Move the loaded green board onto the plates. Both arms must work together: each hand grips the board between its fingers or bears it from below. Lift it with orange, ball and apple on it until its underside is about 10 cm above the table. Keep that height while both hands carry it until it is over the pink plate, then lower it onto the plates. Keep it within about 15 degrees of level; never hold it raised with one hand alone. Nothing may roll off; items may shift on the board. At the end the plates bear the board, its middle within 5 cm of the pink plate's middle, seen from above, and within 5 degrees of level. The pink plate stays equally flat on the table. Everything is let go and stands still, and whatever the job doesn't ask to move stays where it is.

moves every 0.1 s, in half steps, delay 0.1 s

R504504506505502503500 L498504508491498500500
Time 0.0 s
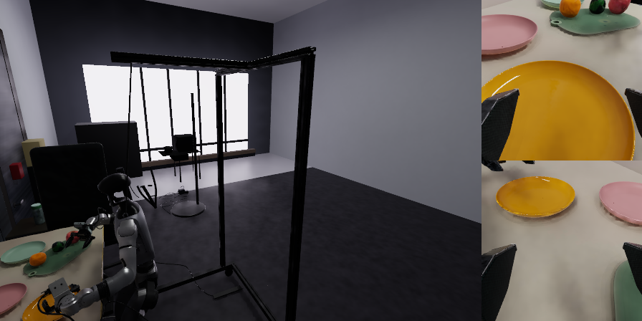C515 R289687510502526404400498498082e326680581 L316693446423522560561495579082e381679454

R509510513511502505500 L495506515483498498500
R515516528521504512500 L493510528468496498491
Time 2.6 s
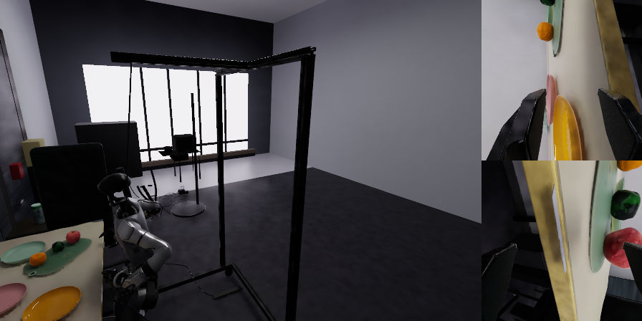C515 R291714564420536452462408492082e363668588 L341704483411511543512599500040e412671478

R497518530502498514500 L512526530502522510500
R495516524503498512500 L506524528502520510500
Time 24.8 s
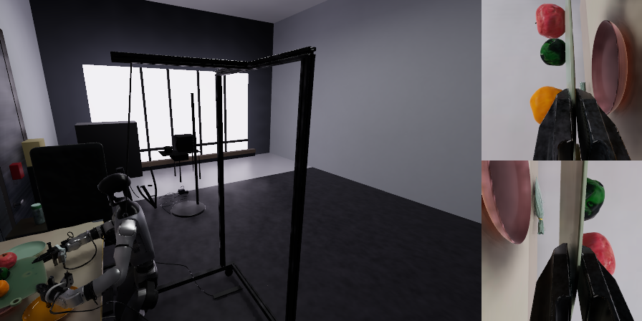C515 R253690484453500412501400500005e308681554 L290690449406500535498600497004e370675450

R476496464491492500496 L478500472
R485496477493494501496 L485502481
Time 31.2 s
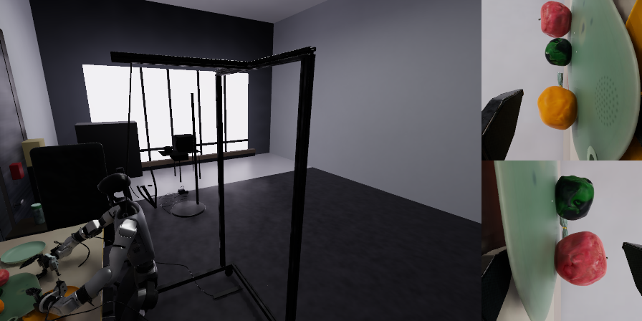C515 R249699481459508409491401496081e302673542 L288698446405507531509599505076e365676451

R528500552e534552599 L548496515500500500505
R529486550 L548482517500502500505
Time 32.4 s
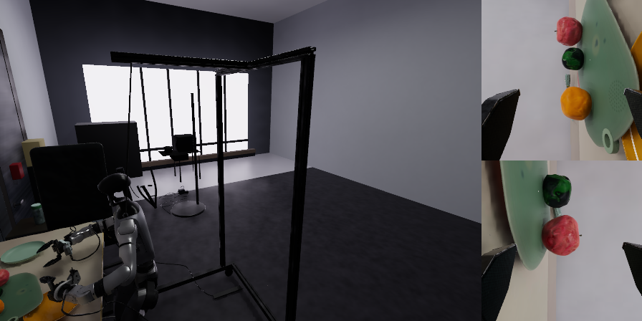C515 R256690495459510409489401494081e310679566 L300687449405507531509599505081e383673450

R499496502
hold
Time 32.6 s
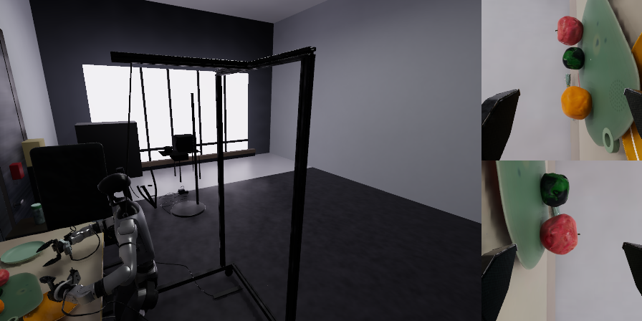C515 R256690495459510409489401494081e310679566 L300687449405507531509599505081e383673450

hold
hold
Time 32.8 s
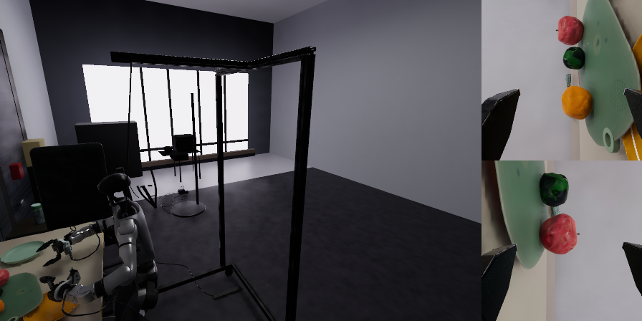C515 R256690495459510409489401495081e310679566 L300687449405507531509599505081e383673450

hold
hold
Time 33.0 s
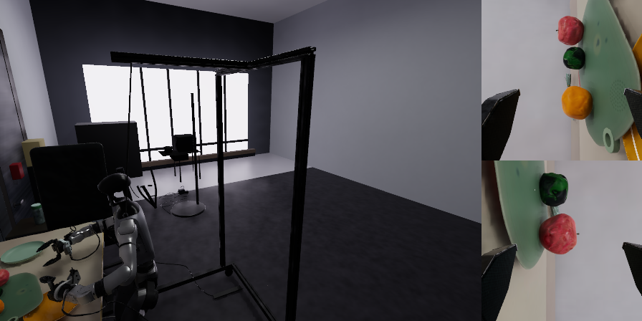C515 R256690495459509409489401495081e310679566 L300687449405507531509599505081e383673450

hold
hold
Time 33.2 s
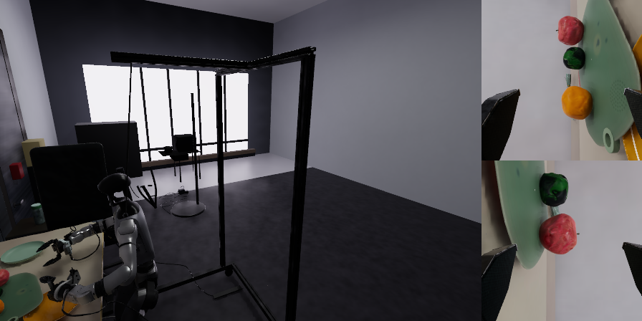C515 R256690495459509409489401495081e310679566 L300687449405507531509599505081e383673450

hold
hold
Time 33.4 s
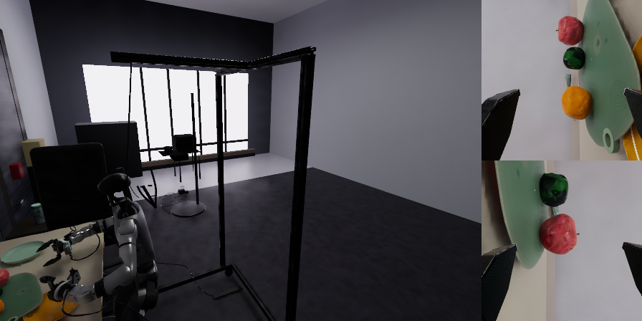C515 R256690495459509409489401495081e310679566 L300687449405507531509599505081e383673450

hold
hold
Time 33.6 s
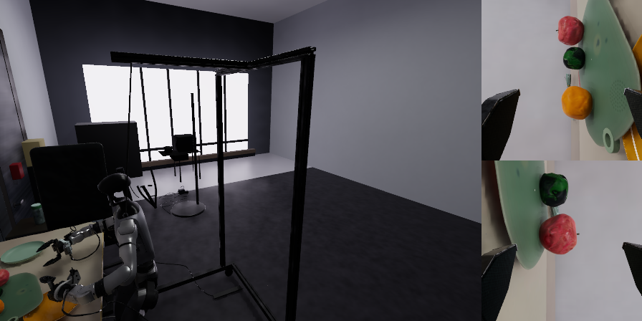C515 R256690495459509409489401495081e310679566 L300687449405507531509599505081e383673450

hold
hold
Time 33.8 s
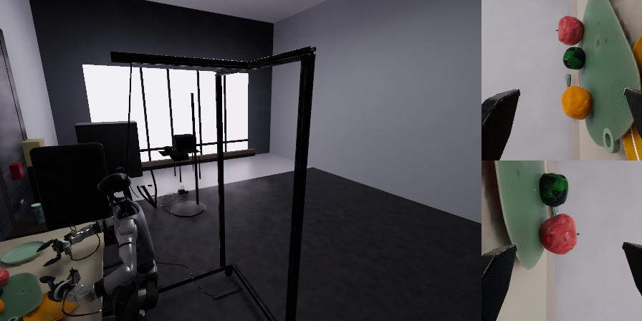C515 R256690495459509409489401495081e310679566 L300687449405507531509599505081e383673450

done
